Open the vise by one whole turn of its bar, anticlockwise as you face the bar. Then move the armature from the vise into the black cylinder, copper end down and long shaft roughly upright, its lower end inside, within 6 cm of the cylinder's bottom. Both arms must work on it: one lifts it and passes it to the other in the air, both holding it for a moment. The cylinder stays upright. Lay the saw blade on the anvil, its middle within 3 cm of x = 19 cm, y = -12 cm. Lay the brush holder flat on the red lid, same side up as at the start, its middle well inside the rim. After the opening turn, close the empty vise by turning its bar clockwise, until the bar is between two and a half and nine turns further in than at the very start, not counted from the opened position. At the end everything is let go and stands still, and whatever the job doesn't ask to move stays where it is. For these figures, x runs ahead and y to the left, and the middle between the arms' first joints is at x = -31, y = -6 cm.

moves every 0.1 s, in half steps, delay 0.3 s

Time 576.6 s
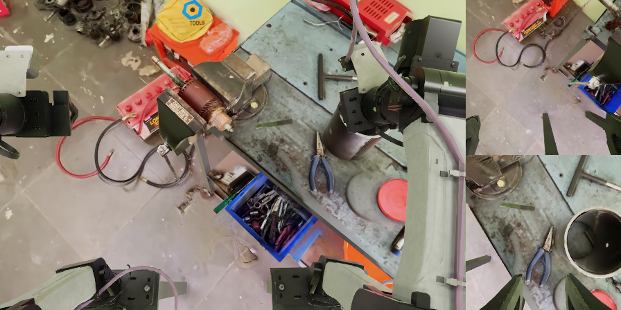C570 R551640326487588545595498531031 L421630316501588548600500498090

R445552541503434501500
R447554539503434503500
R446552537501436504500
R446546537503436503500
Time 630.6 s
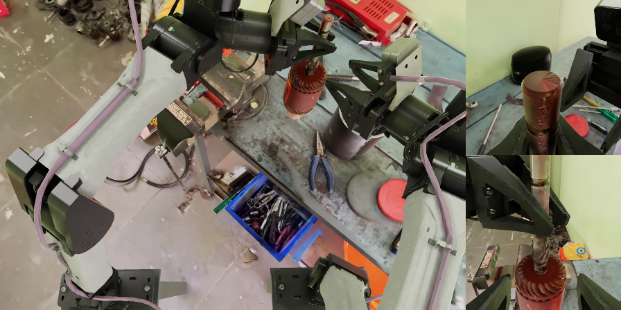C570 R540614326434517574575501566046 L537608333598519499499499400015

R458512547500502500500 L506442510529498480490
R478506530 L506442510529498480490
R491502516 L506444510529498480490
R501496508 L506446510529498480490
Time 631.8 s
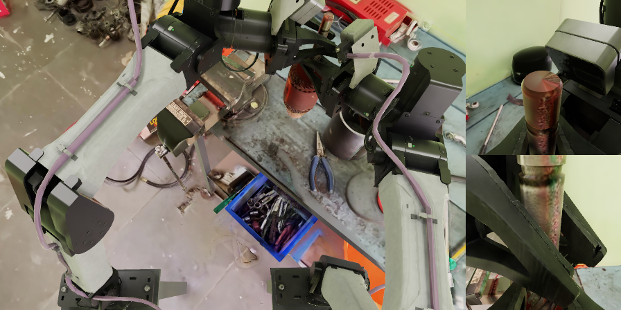C570 R530617336434518573574502567020 L537607333598519499499499400015

R500500500500500500486 L506448509529500480490
R499478498510498498490 L501460513522498485490
R499462496518498497490 L498470516516496487490
R498450494524498495490 L497478519513494490490
R498438494527498493490 L497484519510494492490
R498438494527498493490 L498484516510494494490
R497430493532496494490 L497490519509494494490
R496424491534496493490 L495494519507492495490
R496418491536496492490 L493498520504492499490
R496412489539496491490 L491500521502492499490
R495406487542496492490 L492504523500490500490
R497400486544496491490 L490508523500490500490
R497398486546496490490 L490508523500490500490
R497400486546496490490 L493510525500490500490
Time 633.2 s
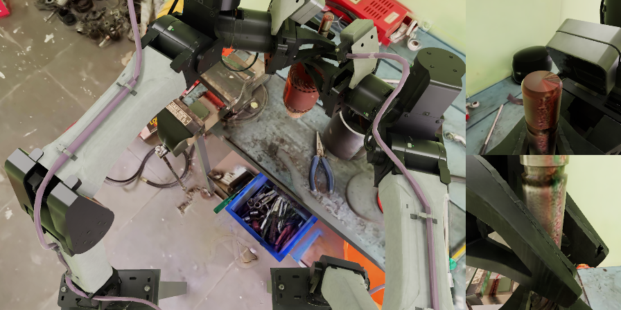C570 R530617336434517573574502567015 L537607333598520500500499400015

R497400488546496490490 L493510525498492501490
R499402487545496488490 L493510525498492501490
R499402487543496489490 L493510525498492501490
R499402487545496488490 L493512525498492501490
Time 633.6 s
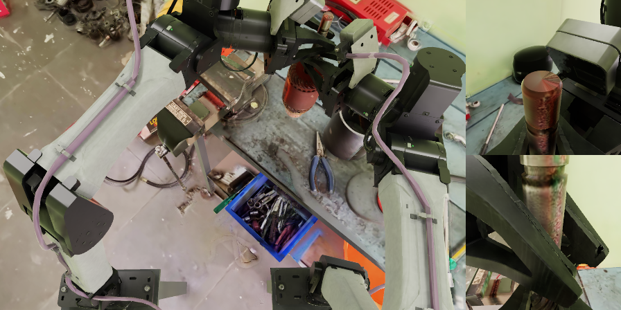C570 R529617336433517573574502567015 L537607333598520500500500400015

R495404487543496489490 L494512524498492501490
R495404487543496489490 L494510524500492500490
R497408488543496489490 L494512522498492501490
R497414488541498490490 L496516523498494501490
R498424490538498491490 L497526525494494502490
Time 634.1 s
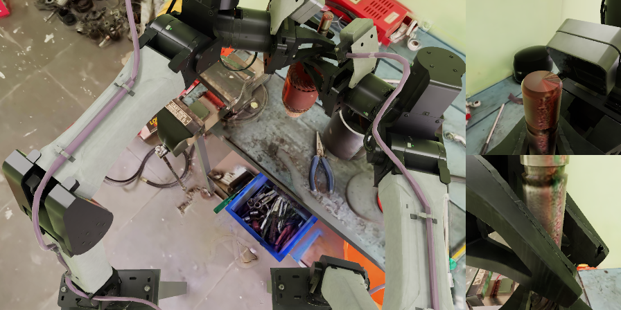C570 R529616336433516572574502568015 L537606333598520501501500400015

R499434492534498493490 L500534526493494505490
R500440494530498494490 L501542530491492506490
R500442496529498493490 L501542530491492506490
R500444496529498493490 L501542530491492506490
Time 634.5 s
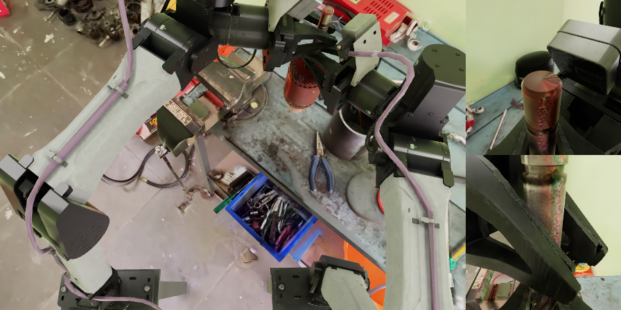C570 R529612335433514573573498568015 L536602332599517501500503400015

R500446496529498493490 L501544530491492506490
R500450496527498493490 L501546530490492508490
R498450494527498493490 L501548530490492508490
R498450494526498494490 L501548530490492508490
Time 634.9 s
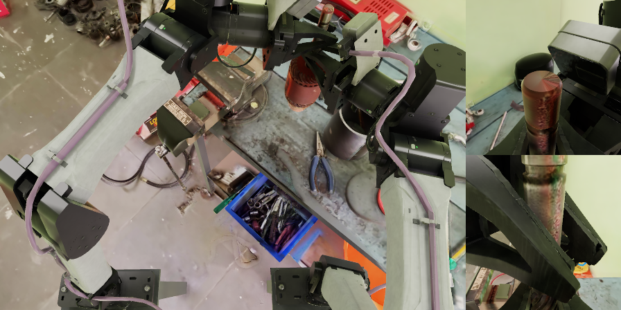C570 R529612335433513573573497568015 L536602332599516500500503400015

R500450494526498494490 L501548530490492508490
R499450496526498494490 L505550524490494508490
R499450496526498494490 L509554518491498510490
R499450496526498494490 L512556513491500510490
R497450497526498494490 L514556509491502510490
R497450497525498497490 L517560504491504510490
R497452497525498497490 L519562499491506510490
R497454497525498497490 L520562501489506511490
R495456498522498496490 L518564501490504513490
R495458498522498496490 L518566501488504513490
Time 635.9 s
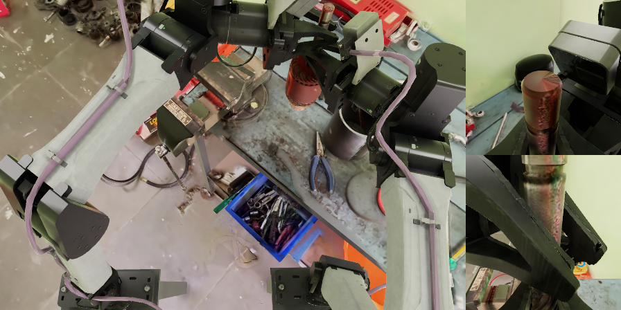C570 R529611335433513573573496568015 L536601332599515500499504400015

R496460500520498496490 L519570503488504513490
R496464500520498496490 L519574503486502514490
R496468500520498496490 L519576505486502514490
R496468501518498497490 L517576506486502514490
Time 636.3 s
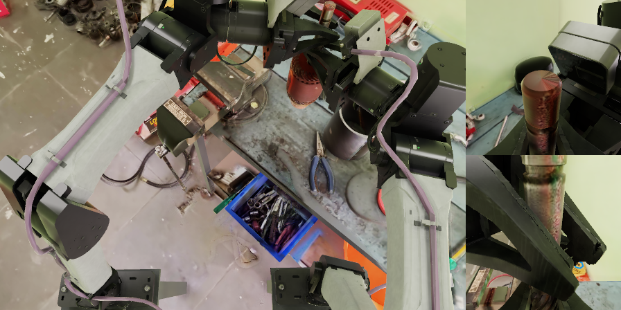C570 R529609335433512573573494568015 L536599332599514499499505400015

R496468501518498497490 L517574504486502514490
R496468501518498497490 L517574506486502514490
R498468501520498496490 L517572504486502514490
R499466503520500496490 L517570504488502513490
R499464503522500496490 L514566507488502513490
R499460503524500495490 L512562508490500513490
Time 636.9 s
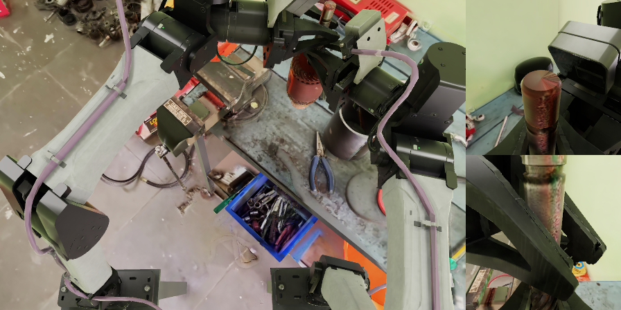C570 R529610335433512573573495568015 L536600332599514499499505400015

R500456504526500496490 L512556508492500512490
R499454503528500495490 L509552507492500512490
R500450504528498495490 L509548507493500509490
R500446504531498496490 L509544507493500509490
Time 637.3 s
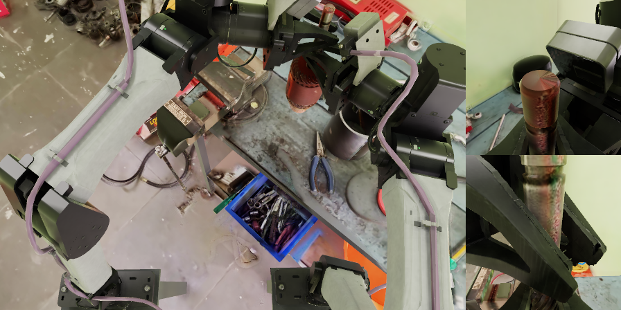C570 R529612335433515573573498568015 L536602331599515498498503400015

R497446503531498496490 L507544508493498509490
R498442505531498496490 L507540508493498509490
R498442505533498496490 L507540508493498509490
R502452510532500494490 L503516501493500505490
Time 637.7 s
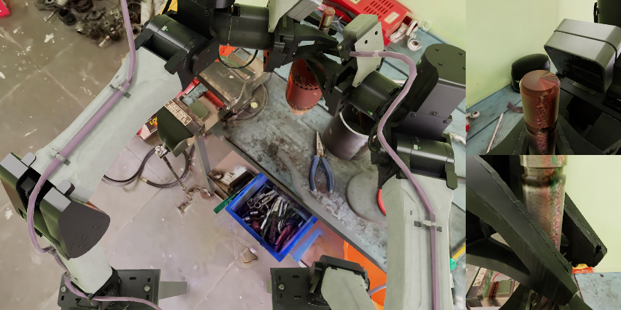C570 R529613335433516573574498568015 L536603331599515498497503400015

R508464514530502490490 L497490493494502500490
R508464514530502490490 L497490493494502500526
R508462514530502490490 L498492494494500500526
R505462513530502490490 L498492494494500500521
R503462514530502490490 L498490494489500500500
R503462514532502489490 L497490493487500501500
R505462513532502489490 L497490493487500501500
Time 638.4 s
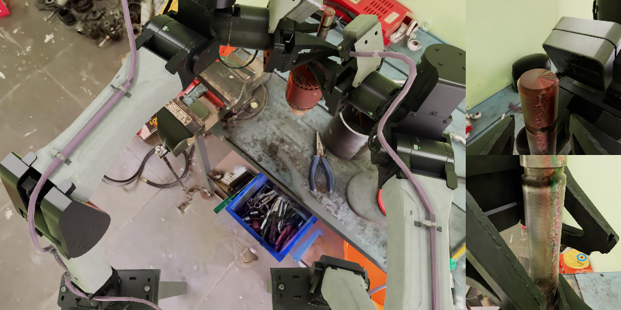C570 R529613335433516573574499568015 L537603331599515497497506400040

R508462514532502489490 L499494496491498499500
R506462515530502490490 L498498501496498500500
R505460513530502490490 L489498500
R505460513530502490490 L480498497500502500500
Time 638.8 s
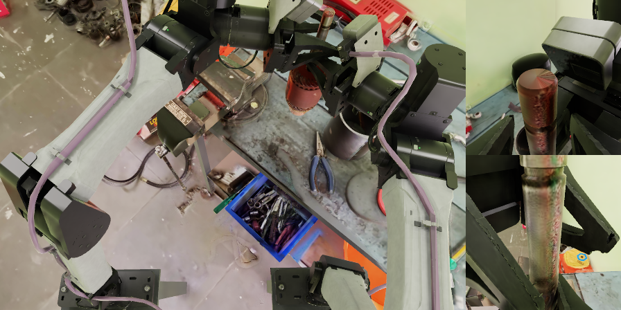C570 R529613335433516573574499568015 L537603331599516497497505400040

R516458513531504492490 L455496496
R525454514530506494490 L432488493
R552450516530512494490 L411482493499502496500
R575448520530518494490 L402470487500500494500
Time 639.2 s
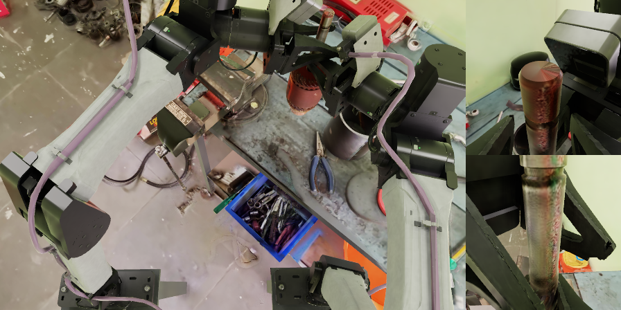C570 R530613335434517573574498567015 L536605332599516497496503400040

R586448521531522492490 L408468479493496488500
R585450524531520492490 L417476475487492484500
R577450525530516490490 L425494470475488482500
R573448527532516487490 L431506472468484480500
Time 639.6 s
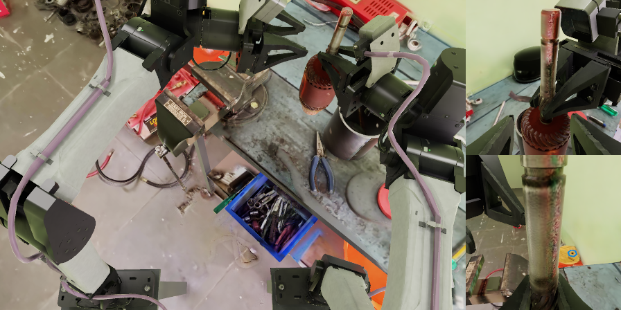C570 R538614336441517579580498560015 L525607334599517499499499400040

R573440527535516484490 L435510472466484479500
R577428525538516483490 L436508476468482478500
R581420526543518478490 L439502477470482480500
R585412529544518476490 L437504478468482480500
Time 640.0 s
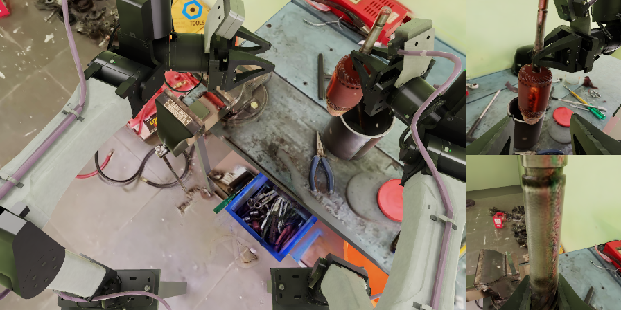C570 R552617338452519586588502548015 L513614331599513505507482402040

R580404528545518473490 L438506480469480482500
R576400528545516473490 L439510481469480482500
R558394522545512471490 L439514483467478483500
R544384519546508471490 L439518483467478483500
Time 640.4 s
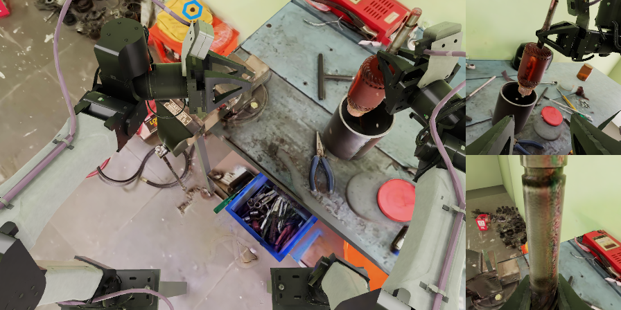C570 R564619340463520591593502537015 L504623327599509513515461409040

R523378514546502471490 L439520483467478483500
R510374513546498471490 L440520485467478483500
R503374512546496471490 L440520485468478485500
R503378512546494471490 L440522485468478485500
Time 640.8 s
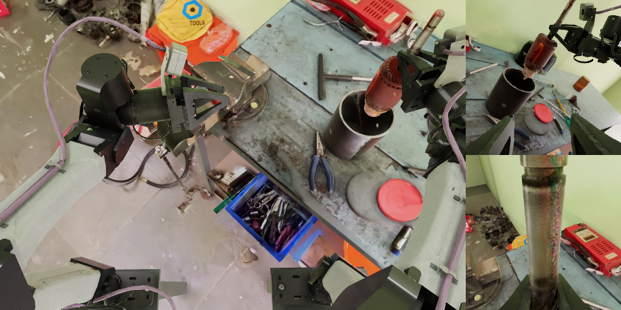C570 R574622341472521594596502528015 L495631324597508521522441422040

R503380512545494471490 L439524483468478485460
R502382510545494471490 L442530484466478486460
R499384509544494470490 L442532484466478486483
R498396505542494470490 L442532484466478486500
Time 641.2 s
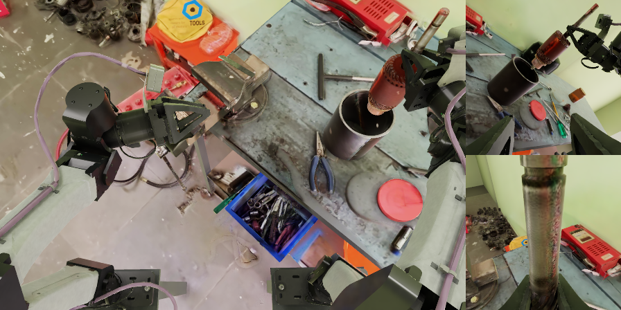C570 R575621342473520594596502527015 L485640321595508531526423441017

R495410504540494471490 L447530485469480487500
R497418503539494474490 L453524484472484490500
R498424505536496472490 L462516485478488489500
R502424506536498472490 L476506488486492493500
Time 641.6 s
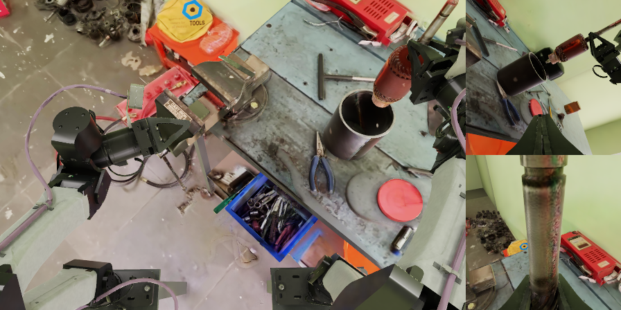C570 R575616342473518595596500528015 L477648319591510540528413460000

R505426507537500470490 L481508486487494494500
R507426508537502470490 L482506488490496496500
R507428508536502471490 L480508489490494496500
R507428508536502471490 L482510488490496496500
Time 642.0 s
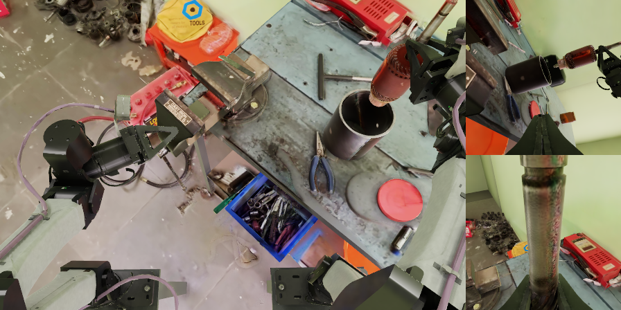C570 R574616342470517594595501530015 L472652318588512545527407473000

R509428507536502471490 L484510487490496496500
R507430506536502471490 L484506487491496495500
R507432506536502472490 L485504489494496496500
R507434506535502473490 L485504489494496496500
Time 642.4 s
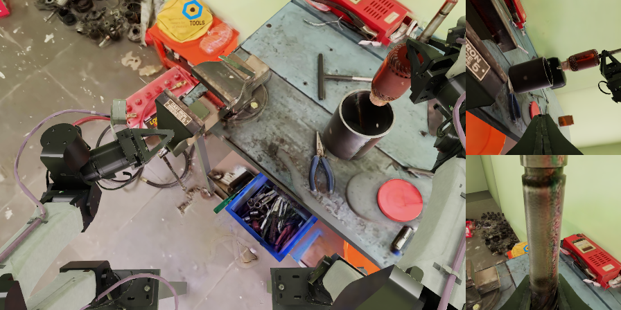C570 R574615342470516594595500530015 L469655318587514548527406479000

R507434506535502473490 L490500491
R507434506535502473490 L494496491
R507434506535502473490 L496494491
R507434506535502473490 L496494491
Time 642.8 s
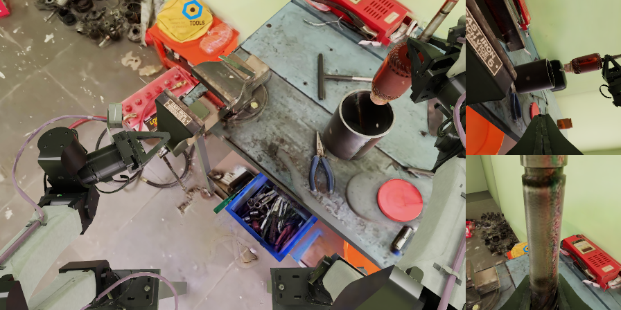C570 R574615342470516594595500530015 L467656317585515550526405483000

R507434506535502473490 L496494491
R507434506535502473490 L499494492
R507434506535502473490 L499494492
R507434506535502473490 L500498496
R507434506535502473490
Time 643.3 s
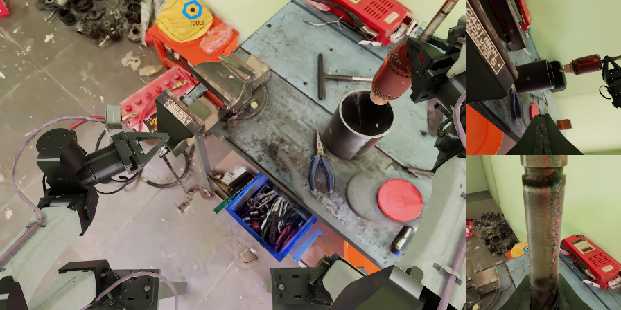C570 R574615342470516594595500530015 L467656317586514550526405483000

R507434506535502473490
R507434506535500473490
R505434507535500473490
R504432505536500472490
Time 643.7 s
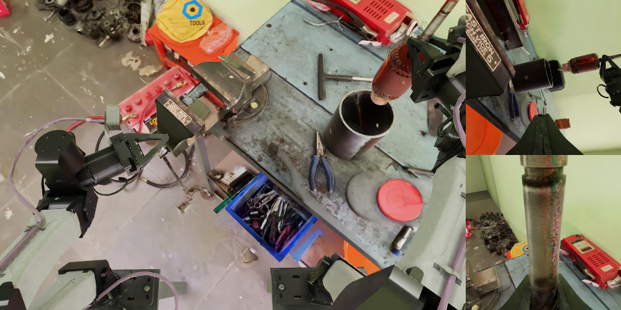C570 R574615342471517594596500529015 L467655316586514549525405483000

R502434506536500472490
R506440509536500472490
R504446511536500472490
R506456515543500468490
R506468521548500464490
R504496522545500467490
R503516523539500469490
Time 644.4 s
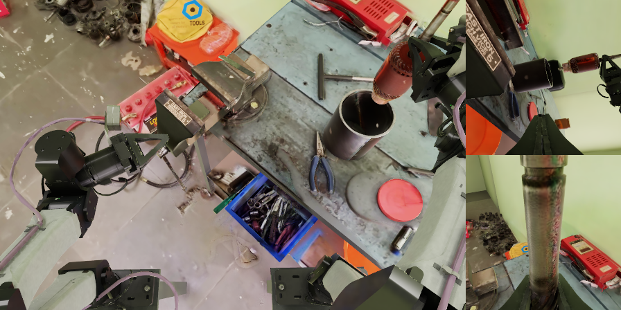C570 R575615343472515595596498529015 L467655316586514549525405483000

R504532522536500472490
R506540521536500472490
R511546522536502472490
R512544519536502472490
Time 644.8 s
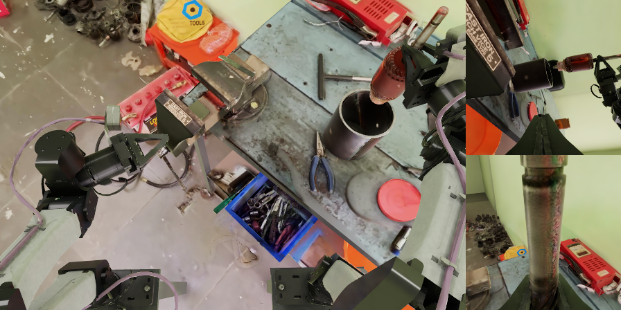C570 R574623343471512595595494530015 L467655316586514549525405483000

R510538515536502471490
R508530514537502470490
R505518513537502470490
R505510513536504471490
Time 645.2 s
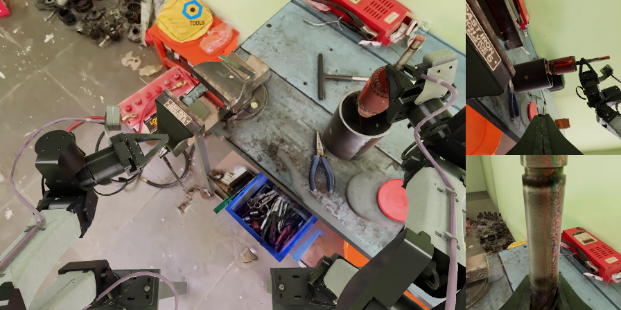C570 R574639344471514595595497530015 L467655316586514549525405483000

R503500514536504471490
R501494513533502470490
R501492513533502470490
R500494511532502472490
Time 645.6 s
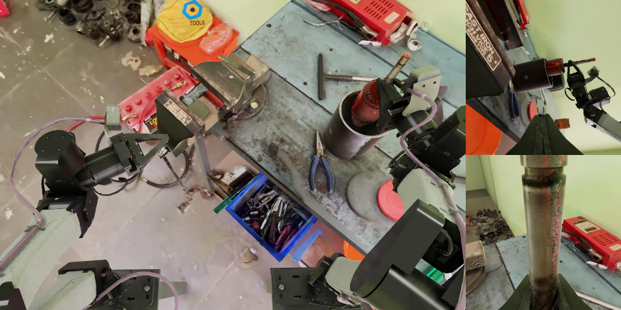C570 R575648345471514595596497529015 L467655316586514549525405483000

R499494509532502472490
R499492509530502473490
R501482508532502472490
R500472506532502472490
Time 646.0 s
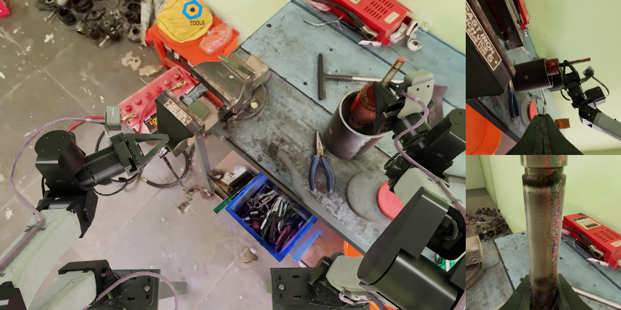C570 R575653346471514595595497530015 L467656316586514549525405483000

R497492503522502478490
R496510501510502483490
R496516501507502484490
R494528502500504489490
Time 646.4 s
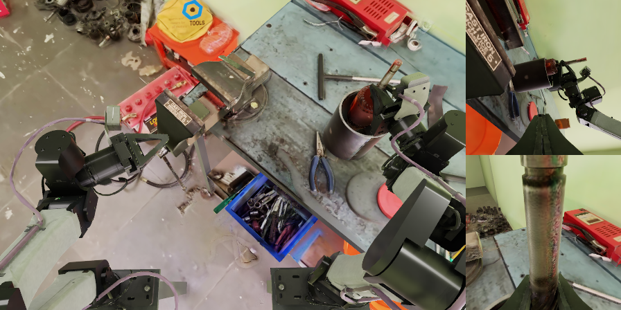C570 R575656346471516594595498530015 L467656316586514549525405483000

R494532500496502495490
R491530499496500495490
R489524500499498496490
R490520502500498496490
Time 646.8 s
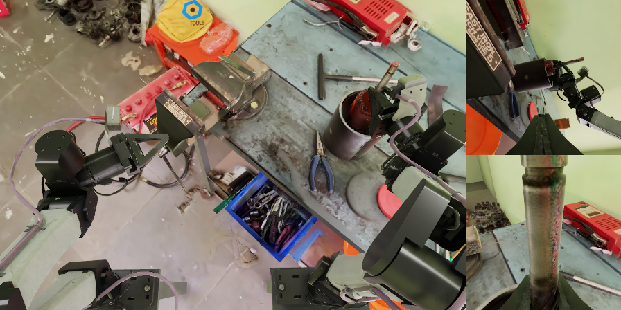C570 R575659346472520594596500528015 L467656316586514549525405483000

R487524501499498496490
R488530503495498498490
R486534503492498501490
R486540503488498503490
R486540501491498504490
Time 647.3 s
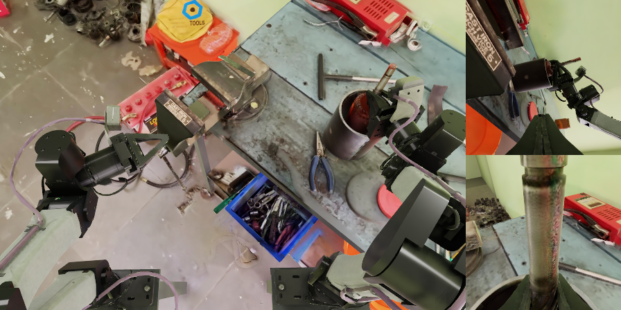C570 R575661346473523593596502527015 L467656316586514549525405483000

R487540499491498504490
R487540499493498503490
R486540497493498503490
R486540497493498503490
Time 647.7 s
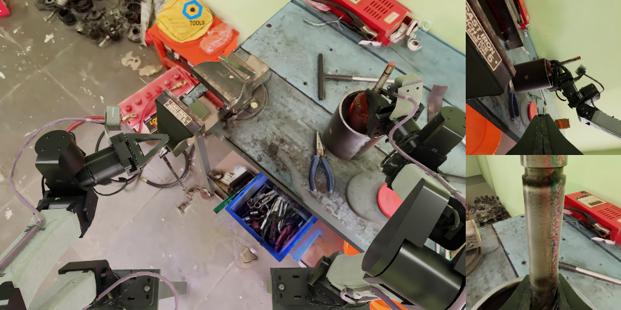C570 R575661347473525593596502527015 L467656316586514550525405483000

R486540497493498503490
R488538496493498503490
R488538496493498503490
R491536495493498505490
R493536494491498506490
R495536493491500506490
R495534493491500506490
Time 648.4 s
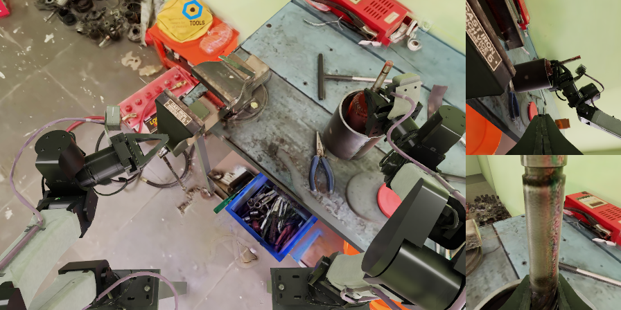C570 R574661347473525593596501528015 L467656316586514550525405483000

R497534493491500506490
R498534490491502506490
R498532490489502504490
R501532491487504505490
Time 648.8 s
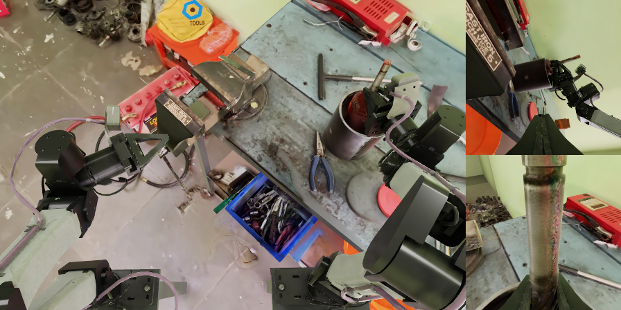C570 R573661348472524593596500529015 L467656316586514550525405483000

R501532493487504505490
R501532493487504505490
R501544487481504512490 L498512501488492498500
R500558483474506517490 L496524501475486497500
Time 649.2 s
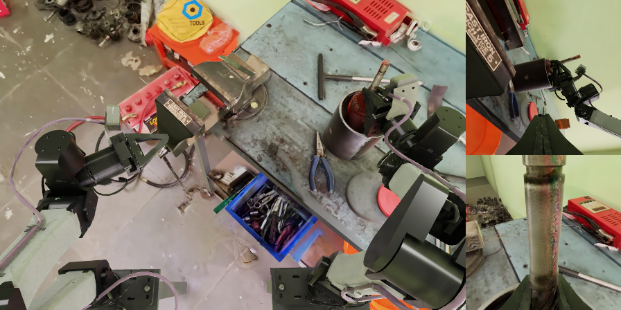C570 R573661348471522593595499530015 L467656316586514550525405483000

R500556483474506517526 L499538496461478494500
R500556483474506517526 L503544492453476491500
R500548485478504515521 L506550487446474489500
R500538485479504513500 L504554488444472488500
R501518482485502510500 L502554488442470489500
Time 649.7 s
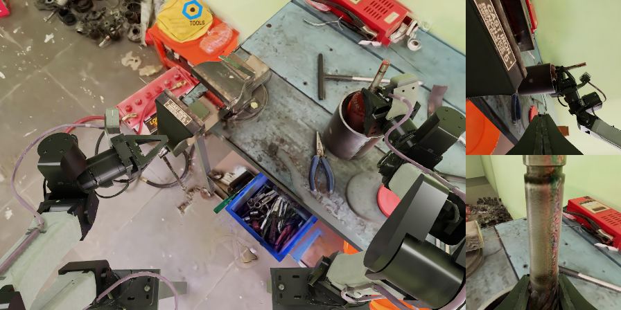C570 R573661348471522593595499530029 L466659316582518554525403494000

R503498480490500508500 L503554486442468489500
R506482465490498508500 L503556486442468489500
R507470454491498510500 L500556485442468489500
R515472440487500512500 L499556487444470490500
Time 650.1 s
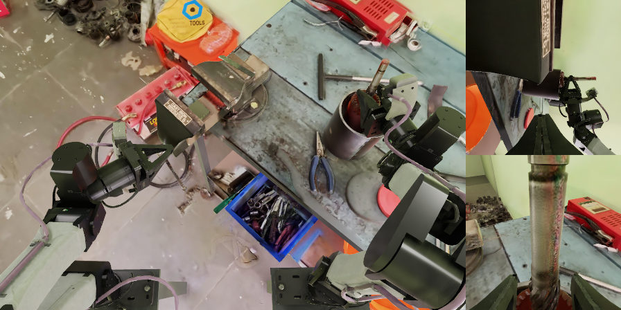C570 R573661347470522593595498531039 L468665314577528558520404519000

R514482438483500516500 L497548488449472492500
R509494442480500519500 L499542487457476494500
R504510457478500520500 L498530490467482494500
R503514464478502522500 L498524490472484494500
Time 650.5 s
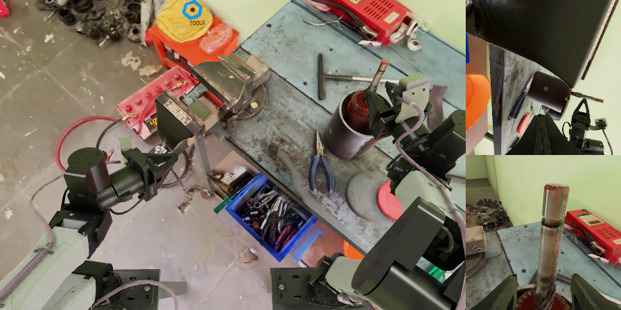C570 R574652342469518593594492532039 L469672313571539559512411544000

R505514470480502519500 L501522491474486495500
R509508468483504517500 L504522488477490496500
R510504470485506517500 L503520490479490496500
R507504474485506517500 L501518491480492497500
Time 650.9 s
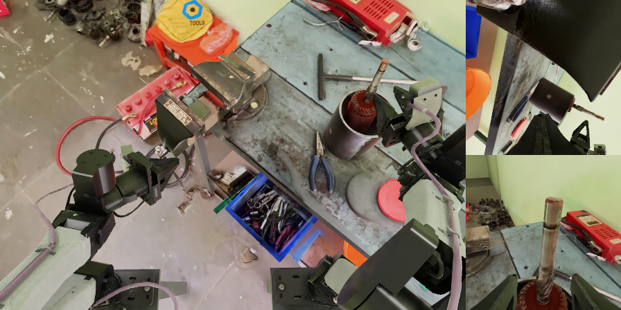C570 R575649337468519593594492534039 L469676312567546559506418557000

R506506476483504517500 L503518490481492497500
R508508477485506517500 L504516490484496498500
R511506480485506517500 L507512491487498499500
R510508481485506517500 L505512491489500500500
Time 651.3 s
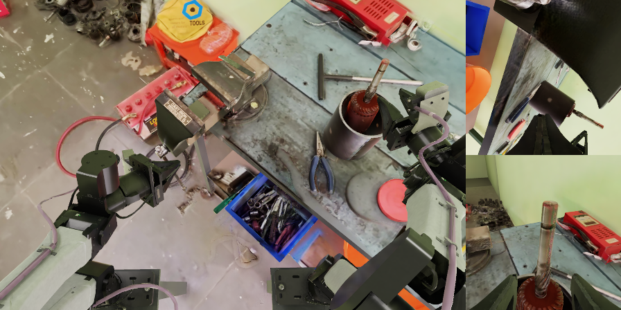C570 R576647335469519593594491533039 L469678311565549558502422562000

R507512484485506517500 L503508492491500499500
R503514486485506517500 L502506495493498499500
R501516487485506517500 L502506495493498499500
R501516487483506517500 L502506495493500499500
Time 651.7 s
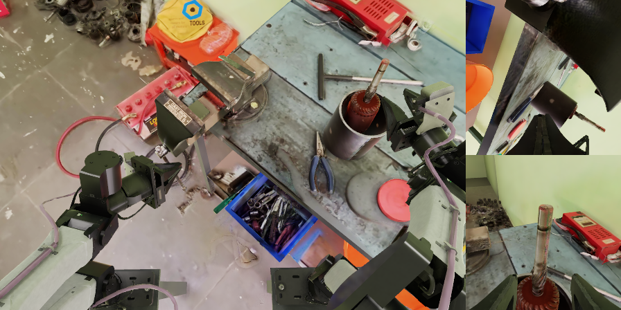C570 R578645334470519594594491532039 L470679311565550557502424565000

R503518486484506519500 L502504495493500499500
R504518488485504517500 L501504497
R503518490487504516500 L501500497
R498518494488502513500 L503496501
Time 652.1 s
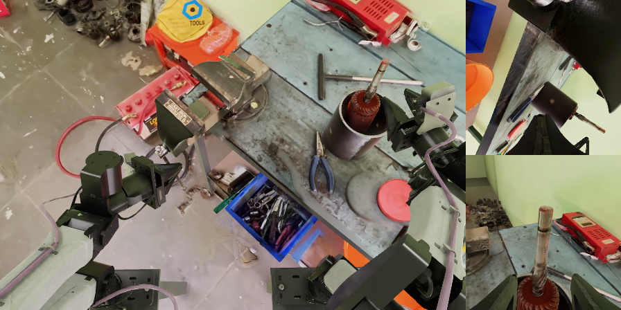C570 R578645333470519594594491532039 L470680310565551556501425567000

R496514495491502510500 L503494501
R497510497494500507500 L503492503
R499506498 L503492503
L503492503
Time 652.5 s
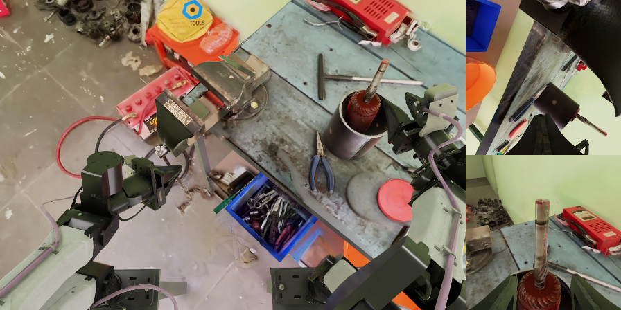C570 R578646332471522593595498531039 L470681310564553556501427568000

L503494503
L503496501
hold
hold
